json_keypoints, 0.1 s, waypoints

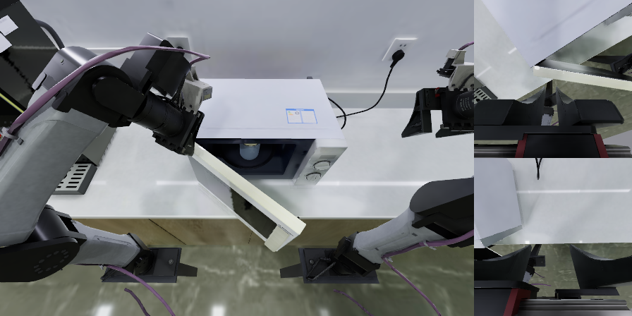R 276 -475 311, 50 -1 -86, -1 -100 1, 87. L 225 137 307, 41 -25 -87, -51 -86 1, 23. Camera -48 12 668, 56 0 -83, 0 -100 0
{"right": {"points": [215.9, -474.0, 415.0, 276.7, -422.0, 310.8, 275.8, -528.9, 311.7]}, "left": {"points": [175.3, 167.2, 412.3, 213.9, 118.4, 307.5, 235.9, 155.4, 307.2]}}

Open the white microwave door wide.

{"left": {"points": [171.1, 138.7, 419.0, 210.4, 87.0, 315.9, 233.3, 122.4, 315.5]}}
